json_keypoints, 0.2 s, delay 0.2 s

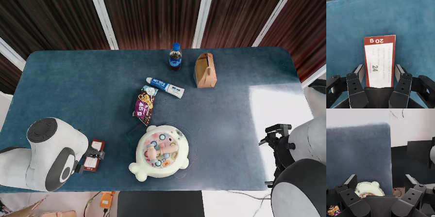R 335 -251 310, 0 1 -100, -100 3 0, 85. L 385 295 26, 0 0 -100, 16 99 0, 57. Camera 263 -7 767, 42 3 -91, 4 -100 -1
{"right": {"points": [335.4, -251.6, 429.8, 387.5, -252.2, 309.7, 282.5, -249.4, 310.0]}, "left": {"points": [385.3, 295.2, 146.1, 391.1, 332.7, 26.0, 378.7, 257.1, 26.2]}}

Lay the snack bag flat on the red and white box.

{"left": {"points": [386.3, 294.1, 154.0, 392.3, 335.2, 33.9, 378.9, 252.7, 34.1]}}
